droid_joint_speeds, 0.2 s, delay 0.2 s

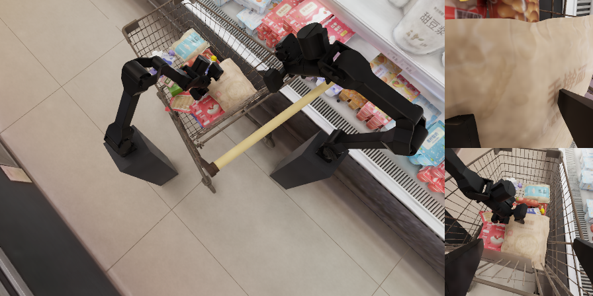R joints 1 70 75 -46 -1 0, 215 -125 481, 46 60 -65, 79 -61 0, 85. L joints 11 132 62 18 7 -81, 343 62 109, 37 -50 -78, 47 -63 62, 50. Camera -225 16 1149, 24 0 -97, 3 -100 1

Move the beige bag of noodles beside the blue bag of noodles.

[0.00, 0.00, 0.00, 0.00, 0.00, 0.00, 0.00, 0.00, -0.01, -0.01, 0.01, 0.02, 0.00, 0.64]
